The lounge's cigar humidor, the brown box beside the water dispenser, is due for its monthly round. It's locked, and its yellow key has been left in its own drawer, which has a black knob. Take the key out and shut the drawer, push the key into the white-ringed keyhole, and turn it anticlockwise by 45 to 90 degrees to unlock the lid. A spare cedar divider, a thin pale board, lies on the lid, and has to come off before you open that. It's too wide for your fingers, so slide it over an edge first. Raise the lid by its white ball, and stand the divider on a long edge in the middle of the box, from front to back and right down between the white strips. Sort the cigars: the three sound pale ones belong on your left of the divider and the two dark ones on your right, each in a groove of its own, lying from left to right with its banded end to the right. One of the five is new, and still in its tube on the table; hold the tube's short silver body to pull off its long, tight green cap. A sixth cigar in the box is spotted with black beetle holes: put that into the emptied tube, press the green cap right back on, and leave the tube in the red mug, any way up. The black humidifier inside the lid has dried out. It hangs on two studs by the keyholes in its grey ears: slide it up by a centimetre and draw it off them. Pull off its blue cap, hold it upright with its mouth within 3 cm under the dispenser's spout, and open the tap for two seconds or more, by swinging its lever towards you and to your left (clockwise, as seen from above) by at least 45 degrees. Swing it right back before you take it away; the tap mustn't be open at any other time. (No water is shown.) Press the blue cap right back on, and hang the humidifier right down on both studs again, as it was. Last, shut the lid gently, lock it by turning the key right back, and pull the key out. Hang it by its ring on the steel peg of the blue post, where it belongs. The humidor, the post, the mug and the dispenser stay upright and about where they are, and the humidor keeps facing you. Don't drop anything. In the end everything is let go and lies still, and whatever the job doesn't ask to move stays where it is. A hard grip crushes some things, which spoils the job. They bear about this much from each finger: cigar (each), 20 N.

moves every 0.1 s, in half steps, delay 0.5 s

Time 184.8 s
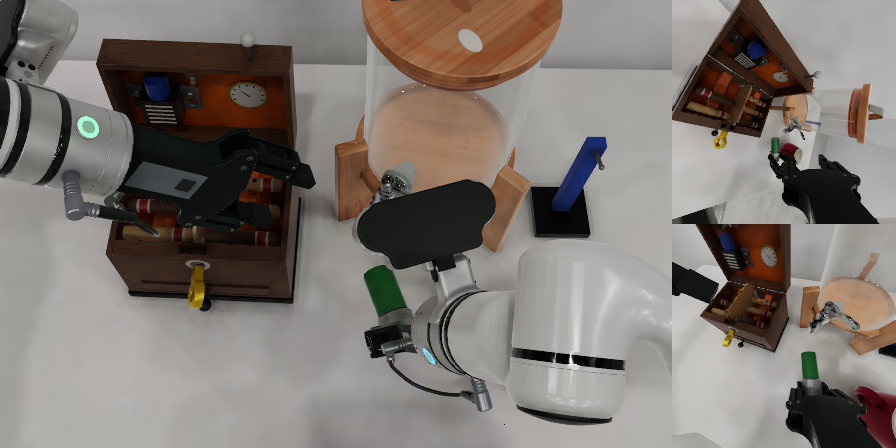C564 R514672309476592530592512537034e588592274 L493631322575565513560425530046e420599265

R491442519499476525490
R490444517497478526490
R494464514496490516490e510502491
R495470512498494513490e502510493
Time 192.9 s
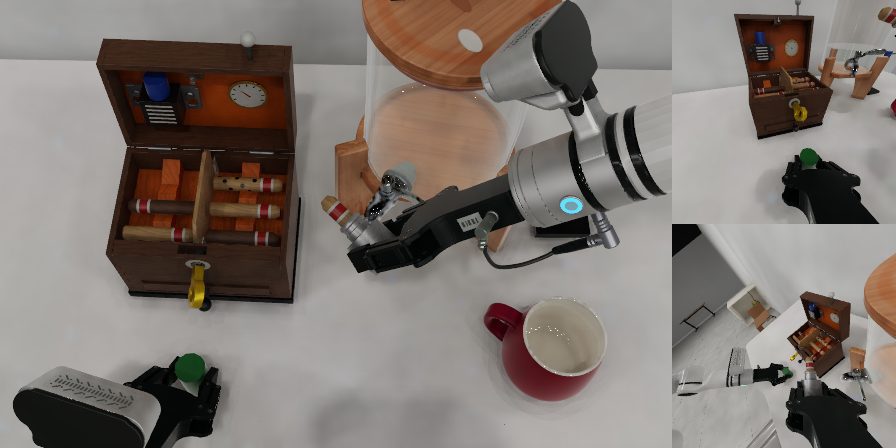C564 R508642316428569503548546575034e600583271 L466688303522567571595500470029e427615198

hold
hold
L492480479
L486460458
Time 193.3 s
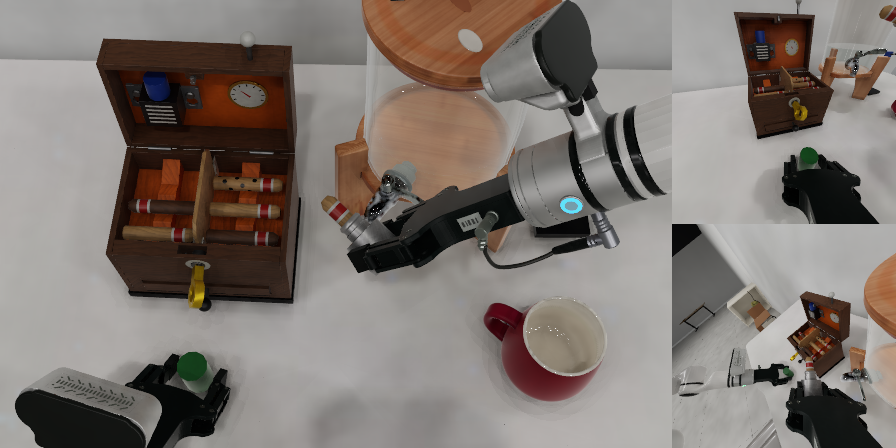C564 R508642316428569503548546575034e600583271 L466688303522567571596500470044e427615198

L497448461497494490483
L510444476494490479483
L527440501493488469488
L531450512493488467500
L536448523493488467500
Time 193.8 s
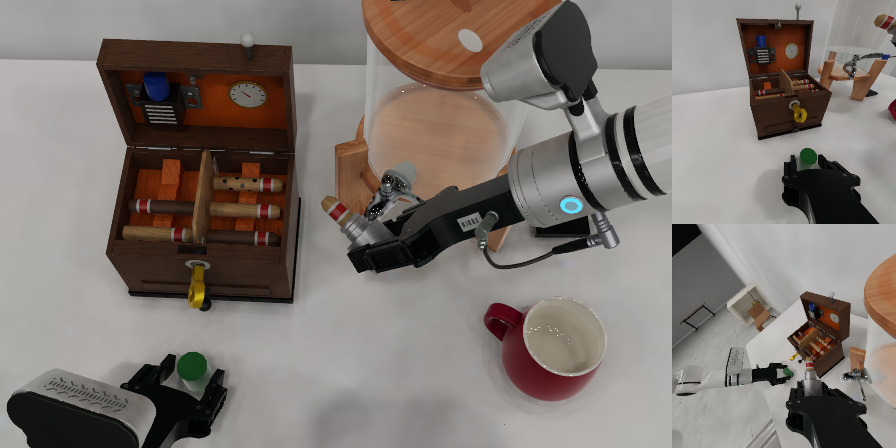C564 R508642316428569503548546575034e600583271 L465683300523566572596499470044e425613196

L538446524493488467500
L541444526494488466500e515516515
L540446524494486466500e522516512
L542446523494486464500
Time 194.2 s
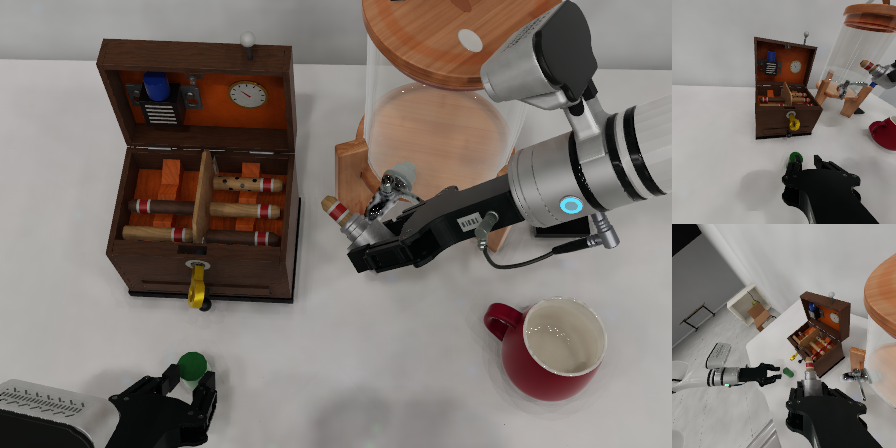C564 R508642316428569503548546575034e600583271 L469672299529564571596479479028e422610193

L540446524494488466500
L540444524494488466500
L541444526494488464500
L541444526494488464500
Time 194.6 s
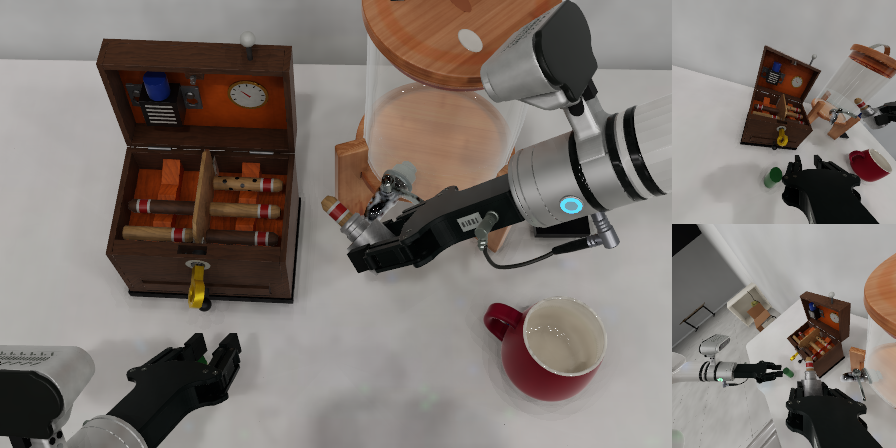C564 R508642316428569503548546575034e600583271 L478660305538559571588453492028e424613197

L540444524494488464500
L542442523494486464500
L540442524494486466500
L536448523496488470500e514510527
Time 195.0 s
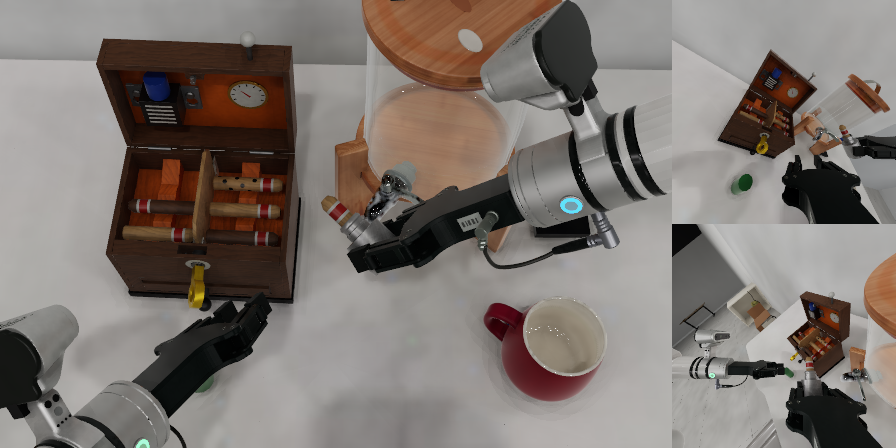C564 R508642316428569503548546575034e600583271 L484651309544553572576435502028e428616200

L531454520496490472500e499508527
L520474511501498487500
L509490504
hold
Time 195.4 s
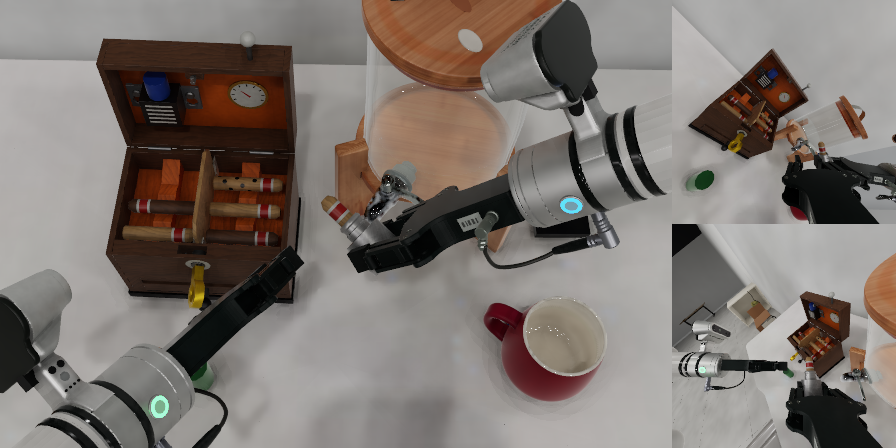C564 R508642316428569503548546575034e600583271 L492638314549544575554417514028e434619204

hold
hold
L515508515
L527516528
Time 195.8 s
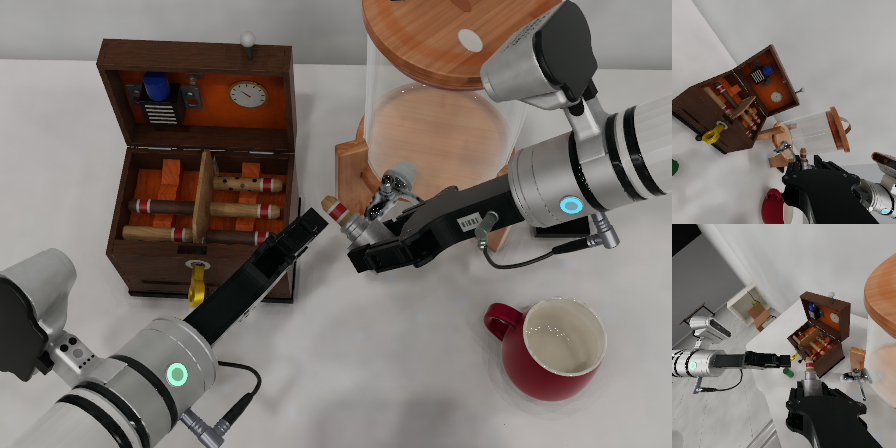C564 R508642316428569503548546575034e600583271 L495634316551541576546413516028e437620208

L527512530
L522506525e488504537
L516506520e475502536
L515510516504504505500
L509506510501502504481
L503500503500500500481
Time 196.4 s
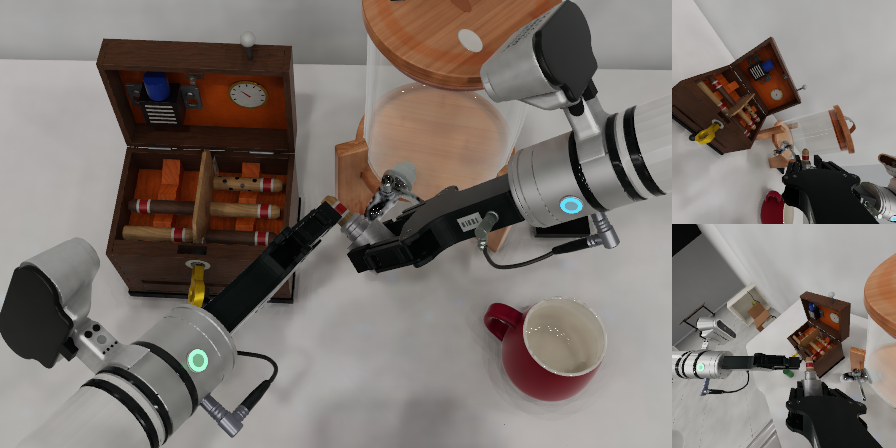C564 R508642316428569503548546575034e600583271 L499637320551541576546413516028e437621211

L501498502500500500487
hold
hold
hold
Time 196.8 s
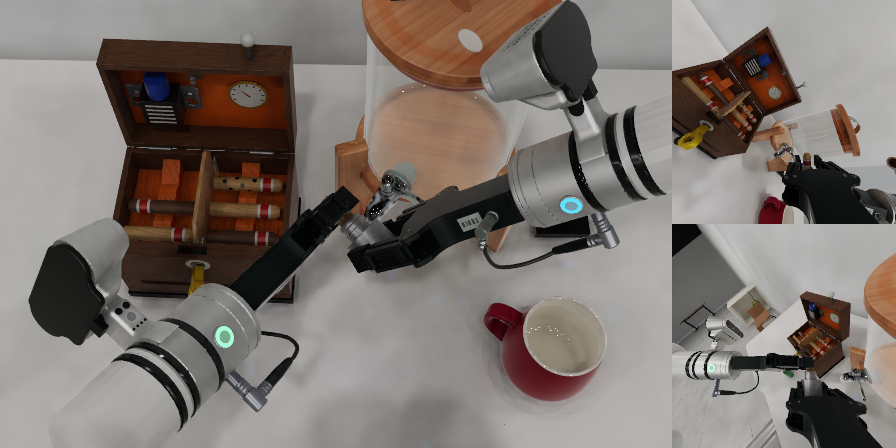C564 R508642316428569503548546575034e600583271 L502639323551541576547413516022e436622216

L485494513500500500505
L470488525
L465488531e436486545
L468488528e430482547
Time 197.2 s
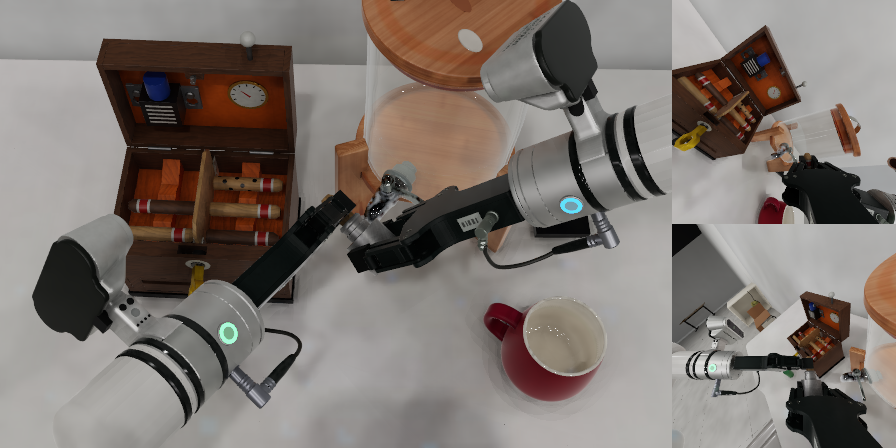C564 R508642316428569503548546575034e600583271 L502638324551541576547413516013e435622217

L460484534
L457484537
L475490522525520537500
L493496506547538570500
L500500500555544582500
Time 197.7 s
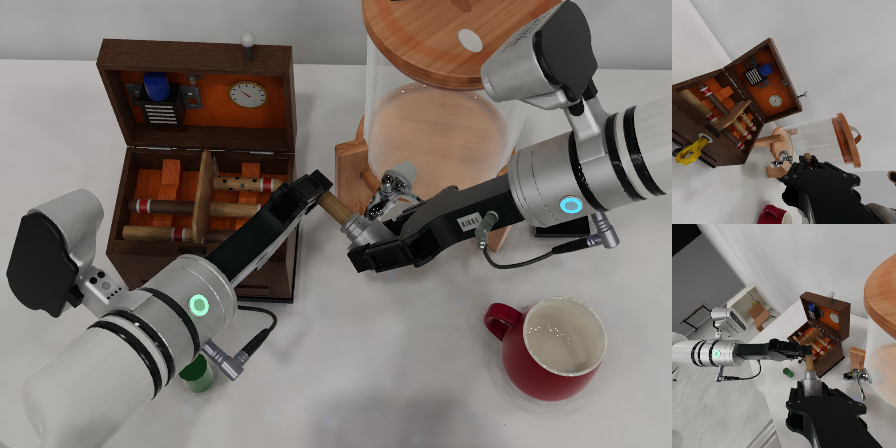C564 R508642316428569503548546575034e600583271 L496636329551541576546413517013e428620223

L497498503557544583500
L497498503555544584500
L497498503555544584500e467466528
L499498502557544583500e474470526
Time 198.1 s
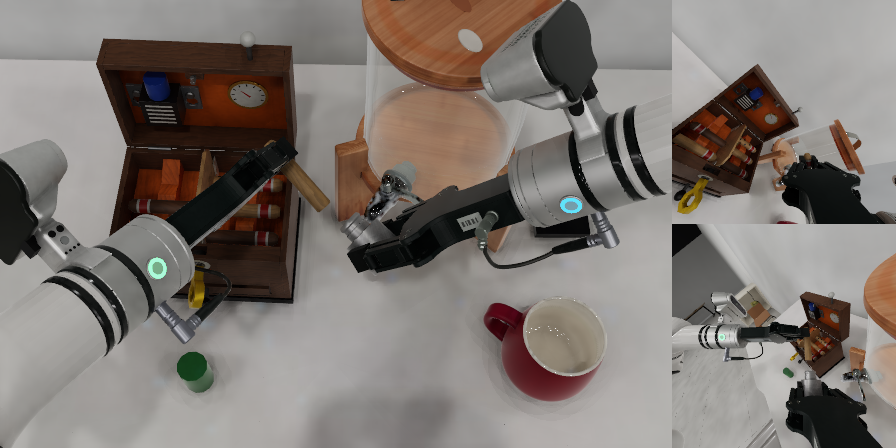C564 R508642316428569503548546575034e600583271 L491634333551541576567426495013e416614231

L500500500554544580500
L496498501555544584500
L497496503557544583500e478460533
L499496502557544583500e484464530
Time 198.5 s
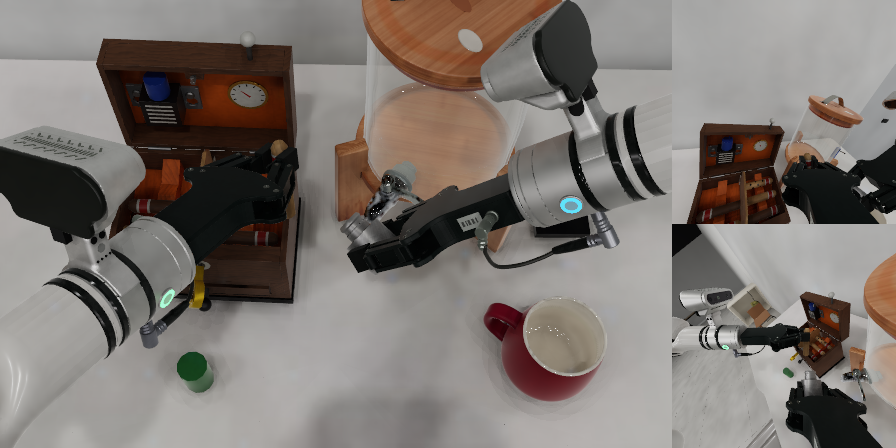C564 R508642316428569503548546575034e600583271 L490634334551541576586488450013e407606238

L499500502555544582500
L486510508522526554500
L470520513489504528500
L463526517478494523500
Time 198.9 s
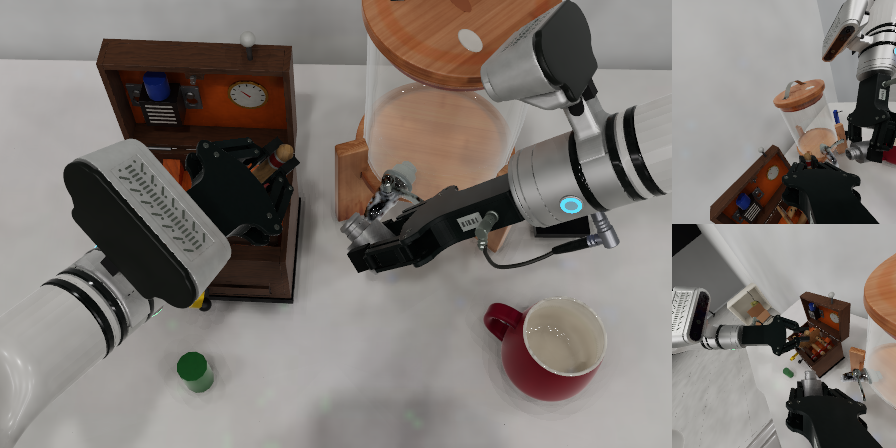C564 R508642316428569503548546575034e600583271 L490634334551540576552556436013e402598245

L463528517474494524500e513426567
L460528520474494524500e520424563
L459528518474492524500
L459530518474494524500
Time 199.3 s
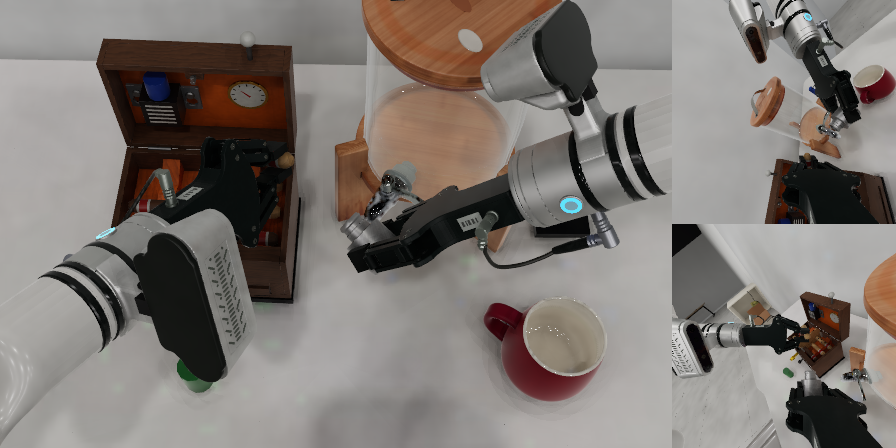C564 R508642316428569503548546575034e600583271 L488637334548548573513579440013e400588254

L464526519474494524500
L464526519473492522500
L467524516473494522500
L480514510483496513500
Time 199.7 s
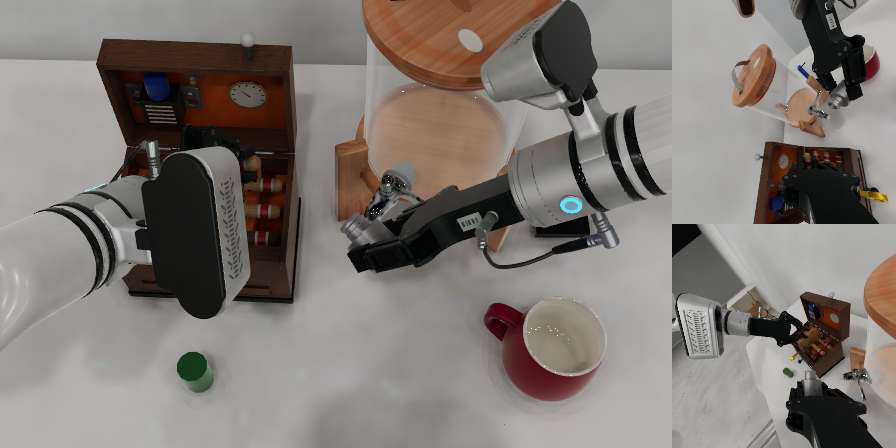C564 R508642316428569503548546575034e600583271 L479645337533571562503565424013e404571268

L490512507486496510500e527498515
L483518505485498513500e530504516
L483518505484496511500
L488514503488496508500
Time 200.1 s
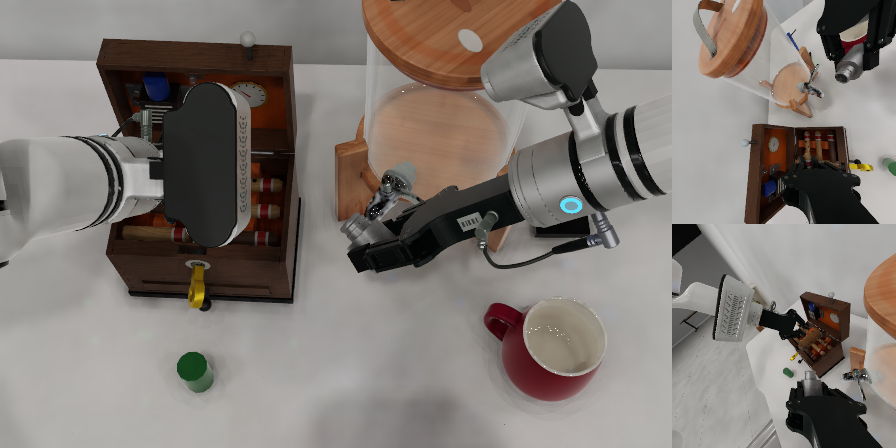C564 R508642316428569503548546575034e600583271 L471651340518585549497551414013e411562275

L488512501490498507500
L490510503491498507500
L490510503491498507500
L490510503492500509500
